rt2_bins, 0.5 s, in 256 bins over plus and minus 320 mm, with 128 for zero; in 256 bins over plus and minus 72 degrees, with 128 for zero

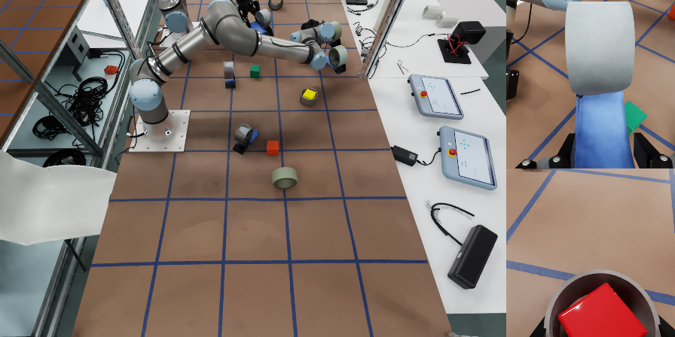R 708 191 31, -18 64 -74, 96 26 0, 81. L 434 142 206, 40 -56 -72, -79 -62 4, 54. Camera 430 -1154 989, -1 50 -86, 100 0 -1

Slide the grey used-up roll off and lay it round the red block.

0 128 128 129 128 128 128 0 128 128 128 128 128 128 216
